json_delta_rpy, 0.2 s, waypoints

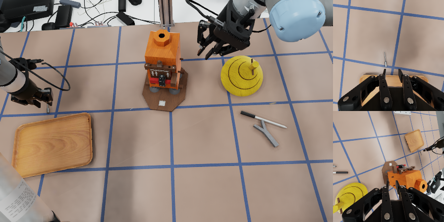R 598 -119 276, 1 43 -90, 31 85 42, 25. L 558 488 80, 7 4 -100, 14 -99 -3, 42. Camera 166 -19 798, 42 4 -91, -3 -100 -5

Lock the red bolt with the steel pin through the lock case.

{"right": {"position": {"x": -0.1, "y": 0.2, "z": -0.3}}, "left": {"position": {"x": 0.3, "y": 9.2, "z": -3.0}, "rotation": {"roll": -0.8, "pitch": 1.3, "yaw": 2.5}}}
